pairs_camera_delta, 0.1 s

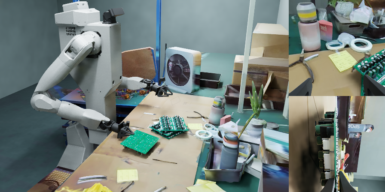R -77 244 1802, 88 27 -39, 10 -91 -40, 6. L 188 -11 2114, 80 39 -46, -56 22 -80, 61. Camera 898, 0 -94 -34

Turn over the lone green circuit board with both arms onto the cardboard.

R: position x=+5 y=-11 z=-7 rotation rx=-1.4 ry=+0.7 rz=-1.8 grip=-6 | L: position x=-2 y=+1 z=-1 rotation rx=-0.1 ry=-0.1 rz=+0.1 grip=+1
